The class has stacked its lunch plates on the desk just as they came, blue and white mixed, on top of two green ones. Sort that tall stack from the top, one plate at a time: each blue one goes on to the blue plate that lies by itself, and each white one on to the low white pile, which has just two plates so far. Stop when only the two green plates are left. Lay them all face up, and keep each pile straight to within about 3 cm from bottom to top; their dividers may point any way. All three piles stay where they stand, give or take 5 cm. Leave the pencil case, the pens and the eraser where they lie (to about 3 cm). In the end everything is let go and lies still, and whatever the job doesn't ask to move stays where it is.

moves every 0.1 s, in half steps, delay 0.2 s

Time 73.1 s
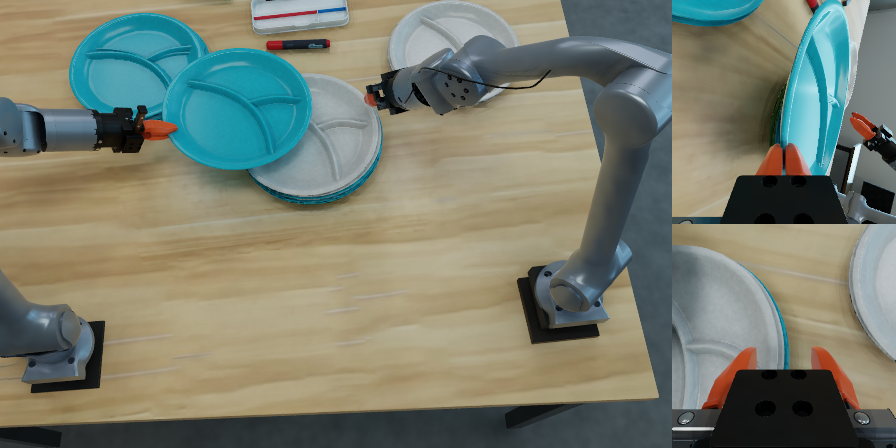C566 R514723410469581550408488462043 L421721394574556537451583474002

L393502569502488500498
L393506569500488500498
L391512567500488500498
L392514565502488500498
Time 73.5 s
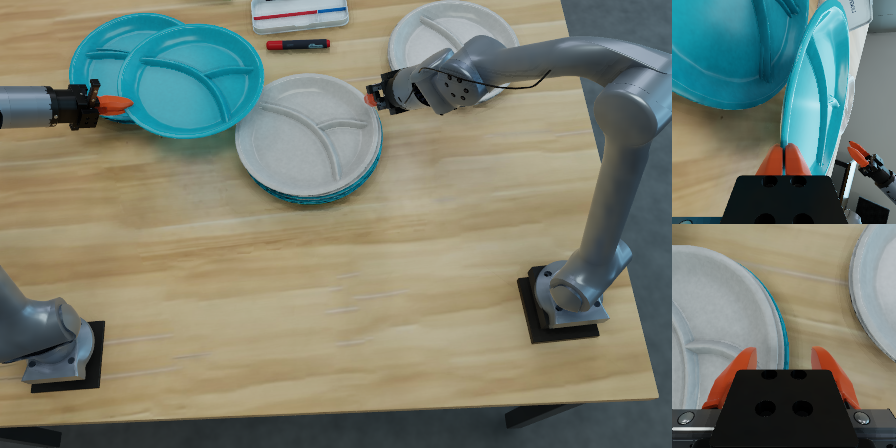C566 R514723410469581550408488462043 L400722408571556542453583470002

L400520560502488502498
L409524558502490502498
L433528545500492500498
L453532534500494500498
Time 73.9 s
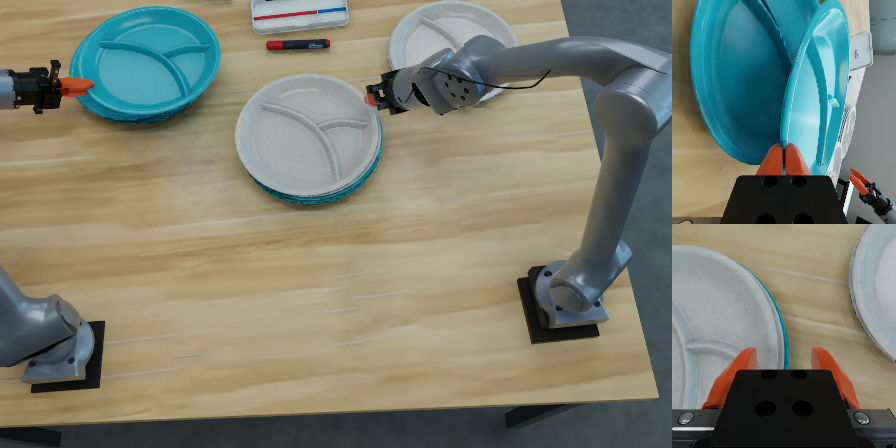C566 R514723410469581550408488462043 L380726420567557547454582467002

L481530521
L496528514
L506516511
L509508509
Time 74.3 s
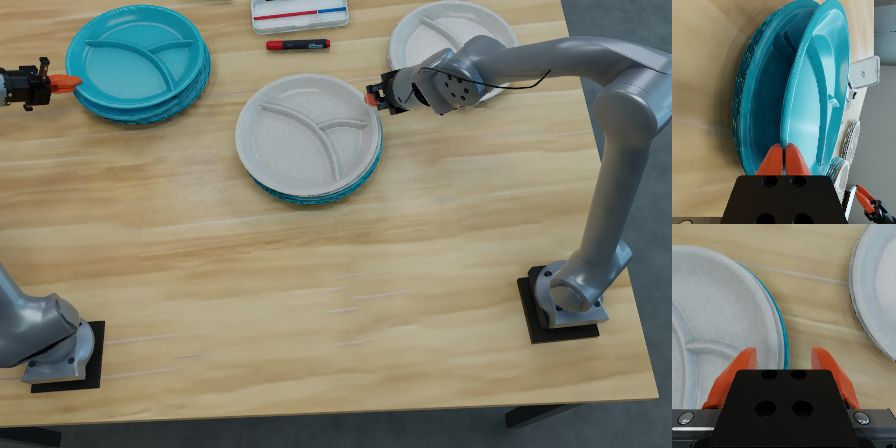C566 R514723410469581550408488462043 L375733425566557549455582466002

L507500507
L505500505
L503498505
hold
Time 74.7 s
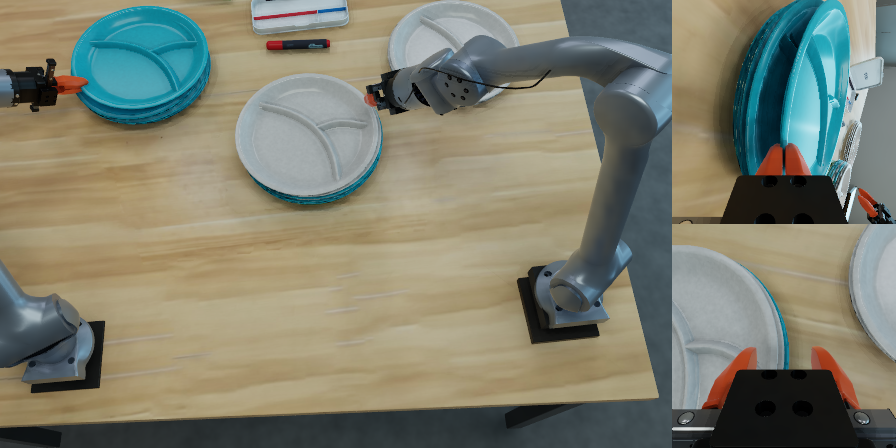C566 R514723410469581550408488462043 L376734426566557549455582466002

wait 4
R505500495495502505500 L500498500499500504514
R510498489491502509500 L500498498497500506506
R519492483485506518500 L498494498492500513506
R526492473480510527500 L495492495487500518500
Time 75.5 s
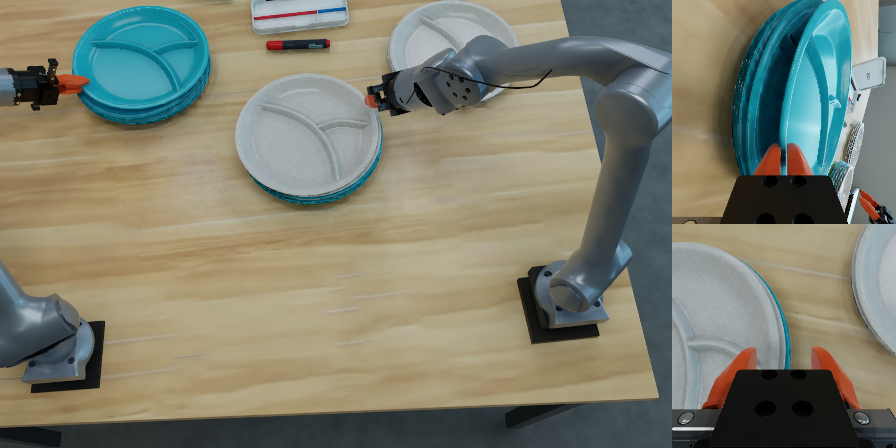C566 R515724409467582547408484463043 L377734426565558549453581465010

R535492467473512534495 L489482492487502520508
R540492463468512538495 L480480487487502522506
R543490466468514538495 L470472482491502517507
R545490466468516538500 L467466475494502511505
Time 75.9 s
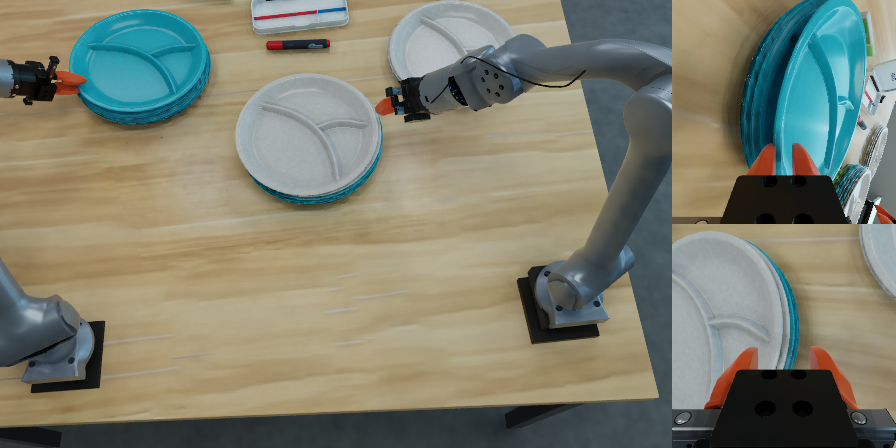C566 R520723401449580532414455475038 L374732424555572541442569457016

R543492466468516538495 L484470471500502512507
R543494466468514538500 L508472471506506513505
R537500471473514534500 L561478468511514520506
R532506474476512529500 L597484470517520525500
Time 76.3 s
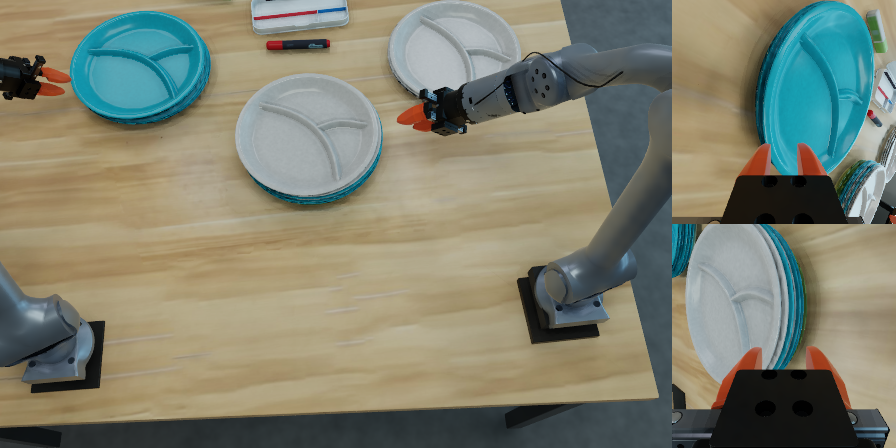C566 R527721392429568519430429496033 L371726418550577539435564459024

R517514482481508519500 L632488469518524529506
R507518493488506510500 L640492470518524531505
R497516495493502505500 L650492469520528529506
R494512499 L648492469520528529500
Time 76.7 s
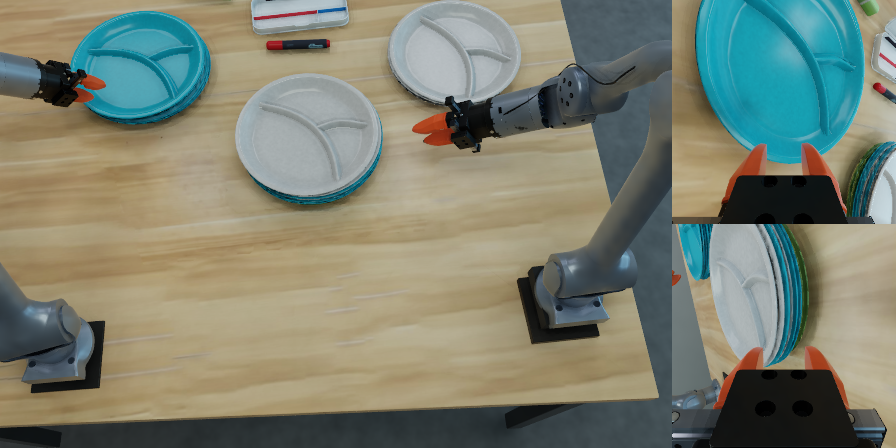C566 R530723388420558515442419510032 L395725413539581543418552477031

R496506499 L648494467520528531506
L648494469520528531500
L646496469518528529506
L644496468518526529500
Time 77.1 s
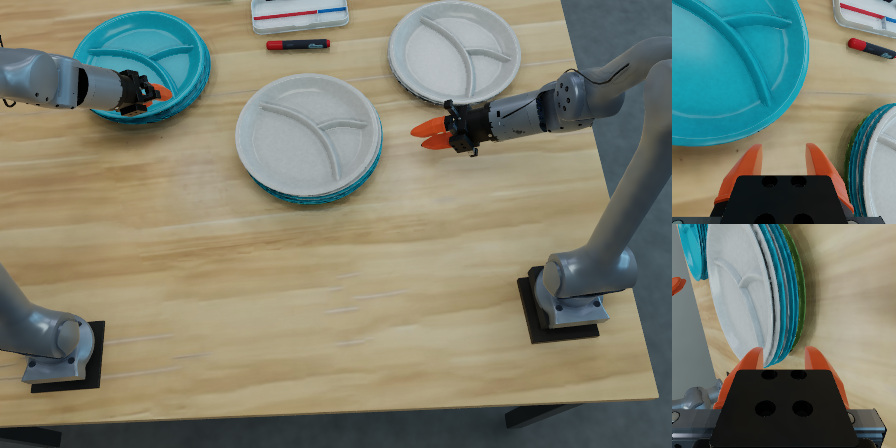C566 R530724388420558514443419511032 L424724408528582549405533500038

L619506475515522524500
L596516480512518518500
L554526488505510511500
L530528490501506504500
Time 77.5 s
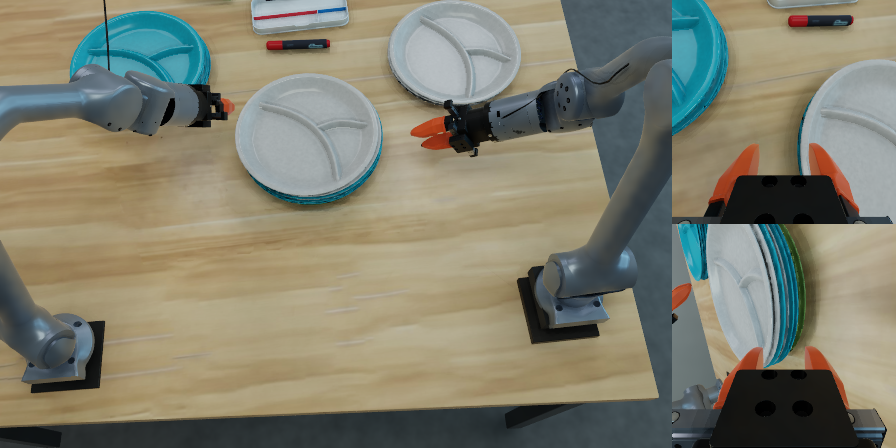C566 R530724388420558514443419511032 L448724404521581555402514517041

L508522497
L503518496
L502516498
L504518499
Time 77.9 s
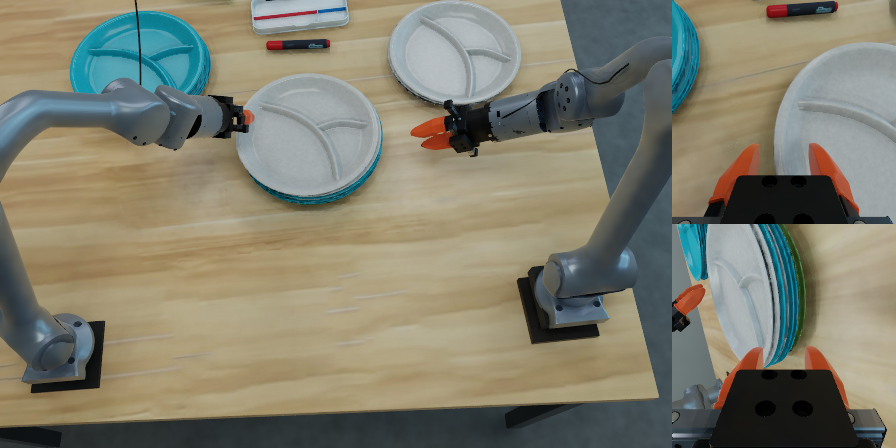C566 R530724388420558514443419511032 L452729403522581555403513520041

L508514497
L511508495
L517502496
L521500497
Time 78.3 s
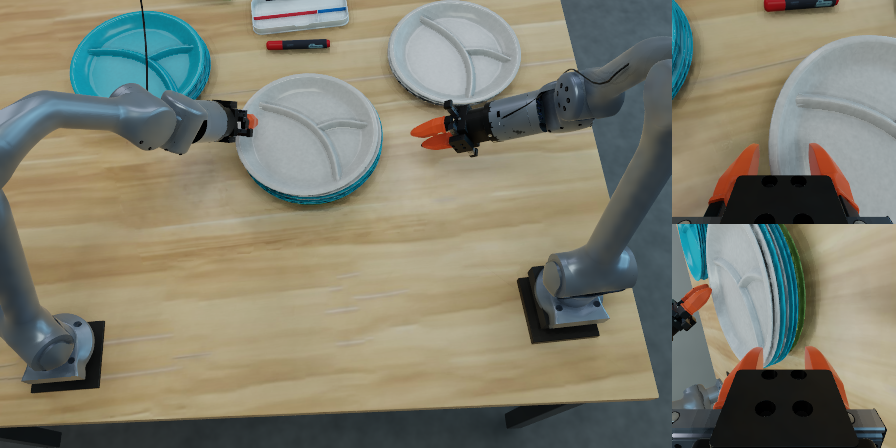C566 R530724388420558514443419511032 L454731402522581555403513519041

L525502496
L529502494
L529504492
L529508492
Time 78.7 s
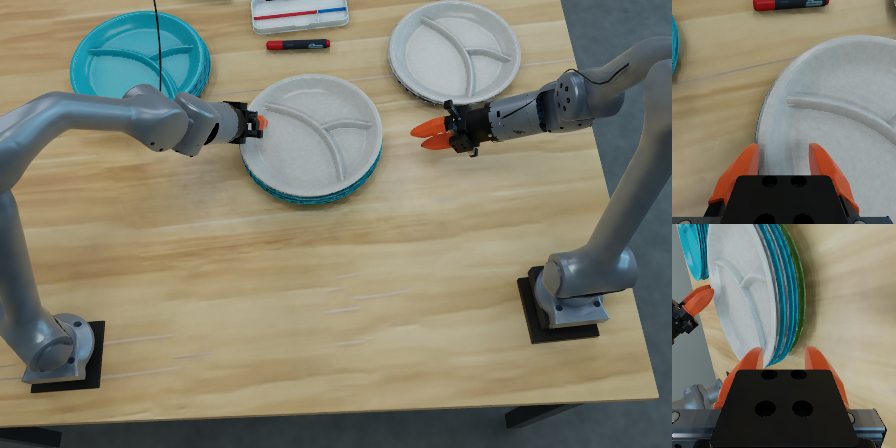C566 R530724388420558514443419511032 L459731401521581555403513519042

L527510494
L525510494
L523506493
L523504493
